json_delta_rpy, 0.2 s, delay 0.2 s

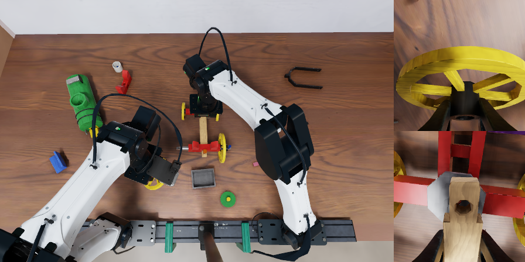R 375 9 61, -1 10 -99, 3 -99 -10, 23. L 172 159 121, -10 -10 -99, -93 36 6, 22. Camera 56 27 794, 34 0 -94, 0 -100 0

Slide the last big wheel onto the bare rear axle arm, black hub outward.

{"right": {"grip": 0.08}, "left": {"position": {"x": 11.3, "y": -3.0, "z": -2.5}, "rotation": {"roll": -7.2, "pitch": 0.1, "yaw": 2.9}, "grip": 0.07}}
